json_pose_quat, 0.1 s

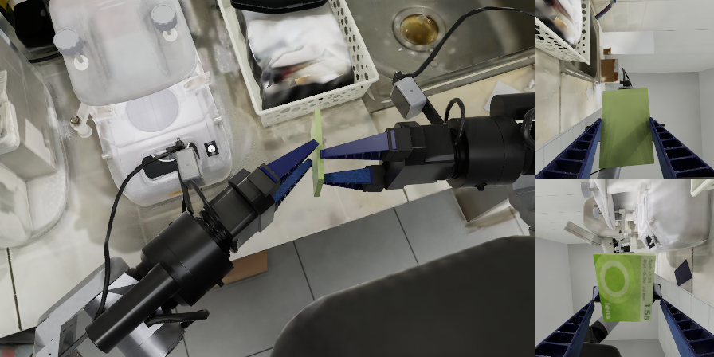R 315 -91 172, 30 95 1, -1 1 -100, 85. L 334 -77 172, 45 -89 0, 0 0 100, 61. Camera 142 39 724, 31 -10 -95, -31 -95 0
{"right": {"position": [0.315, -0.091, 0.172], "rotation": [0.702, -0.697, 0.109, -0.104], "gripper": 0.085}, "left": {"position": [0.334, -0.077, 0.172], "rotation": [0.687, 0.689, 0.162, 0.165], "gripper": 0.061}}

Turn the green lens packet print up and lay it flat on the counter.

{"right": {"position": [0.315, -0.089, 0.173], "rotation": [0.700, -0.699, 0.104, -0.105], "gripper": 0.077}, "left": {"gripper": 0.055}}
